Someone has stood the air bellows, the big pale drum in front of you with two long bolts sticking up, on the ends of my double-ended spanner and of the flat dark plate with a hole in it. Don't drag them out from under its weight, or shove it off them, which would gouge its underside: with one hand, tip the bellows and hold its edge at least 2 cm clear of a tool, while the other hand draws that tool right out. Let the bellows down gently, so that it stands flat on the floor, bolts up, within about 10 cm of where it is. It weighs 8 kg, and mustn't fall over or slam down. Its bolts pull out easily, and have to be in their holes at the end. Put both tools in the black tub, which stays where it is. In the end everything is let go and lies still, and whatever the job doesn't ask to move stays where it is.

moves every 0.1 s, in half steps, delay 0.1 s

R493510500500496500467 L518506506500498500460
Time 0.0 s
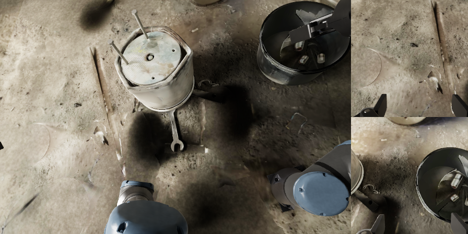C570 R562609327486587547596500529087 L348609261485588546596503527088

R486522501498494499467 L535512511500498500460
R471546502497486498467 L575526526498494499460
R458566501496478495490 L610540537497492498490
R439594501494470494478 L651554552497490498460
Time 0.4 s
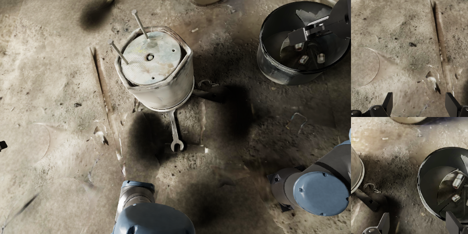C570 R561612327485587546595500531070 L352610262484588545596503528066

R425616502494462494492 L678564561497488498460
R413634502492456493500 L697570567497486498460
R406648502492452493500 L709574570497486498460
R402654500491450492500 L716576571495484497465
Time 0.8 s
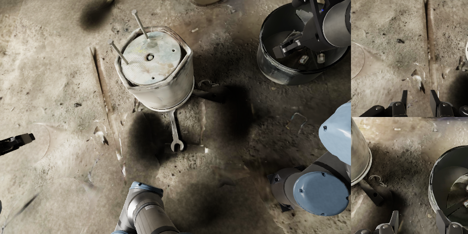C570 R551627328480589541588498547054 L375618271483589543594502533021

R401658499491450492500 L718578571496484495479
R399660498491450492500 L718578571496484495491
R399660498492448490500 L718576571498484496493
R399660498492448490500 L720576572497484498500
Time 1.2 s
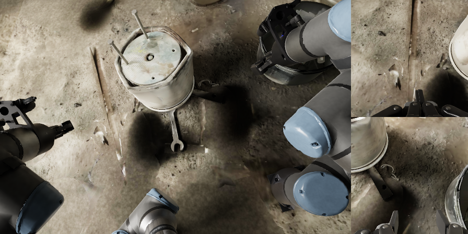C570 R539646328476591533577498564054 L401628280482590540592501539000

R399660498492448490500 L720578572497484498500
R399662498491448492500 L722578573497484498500
R398662500491448492500 L723578571497484498500
R400662501491450492500 L723578571497484498500
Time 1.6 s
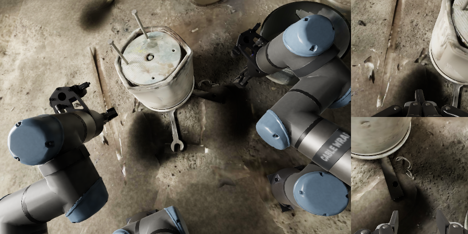C570 R527665328473593524561498579054 L427637289481591536589501546000

R400662501491450492500 L723578571497484498500
R406654502492456493500 L722576573498486496500
R410648503494462494500 L722576573498486496500
R418636505496470495500 L694578577498486496500
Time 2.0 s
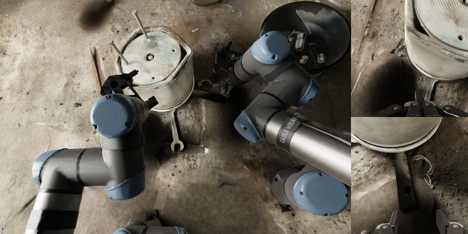C570 R515684329472595515544499590054 L453646298480592534586500551000

R426626507496476495500 L664578580497488498500
R433614511497484498500 L612578585498490499500
R437606512498488499500 L568576589498492499500
R448586513498492499500 L529566580
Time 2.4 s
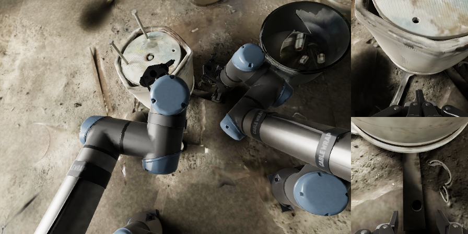C570 R506699330473596511536500593054 L471656307479593531583500555000

R456570511 L502556571
R470546508 L494538550
R481528505 L492524533
R489514503 L494512518
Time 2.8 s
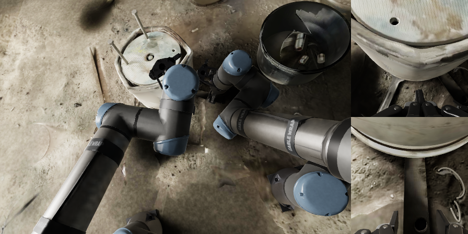C570 R502707331473596509534500594054 L472662315479593531583500556000

R494506503 L497504510
R495502501 L499502506
hold
hold
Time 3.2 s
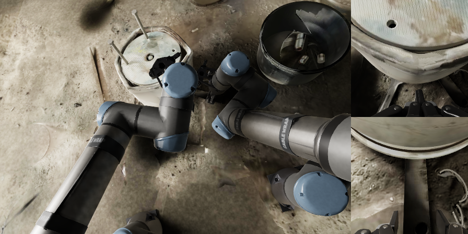C570 R501708331473596509534500594054 L471663316479593531583500557000

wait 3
L498502503
L495504509
L495508513
L494510515
L495508513
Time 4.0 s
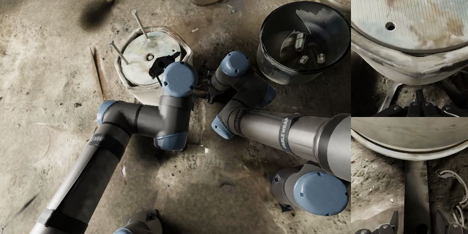C570 R501708331473596509534500594054 L471663317479593531583500557000

L495506509
L495500509
L495496509
L492488509498502499500
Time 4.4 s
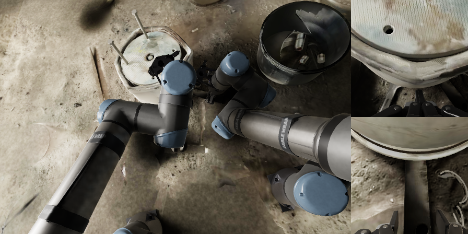C570 R501708331473596509534500594054 L470664319479593531583500557000

L490482513497502498500
L490480513495502497500
L489478514493500496500
L488476516491500495500
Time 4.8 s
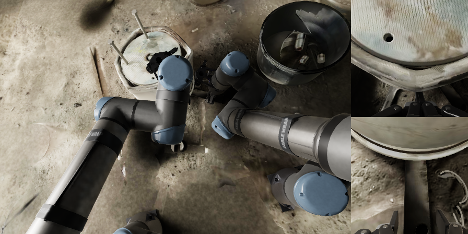C570 R501708331473596509534500594054 L469662320480593530583500556000

L487474518491500495500
L483466525490500494500
L478458529491498492500
L476454532491498492500
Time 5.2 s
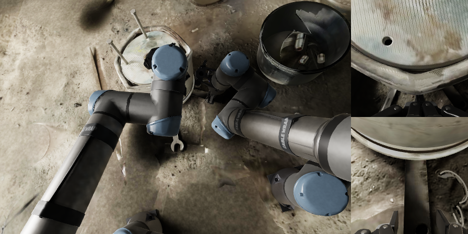C570 R501708331473596509534500594054 L469660322483595525583501555000

L474454533491498492500
L474454533491498492500
L474454533491498492500
L474454533491498492500
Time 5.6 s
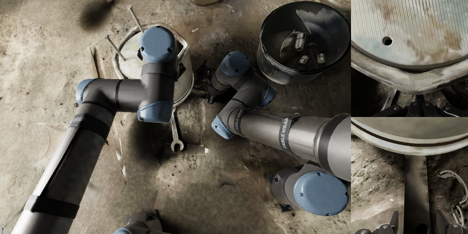C570 R501708331473596509534500594054 L467655325487597520583500556000

L474456533488500493500
L474456533488500493500
L474456533488500493500
L474458533488500493500
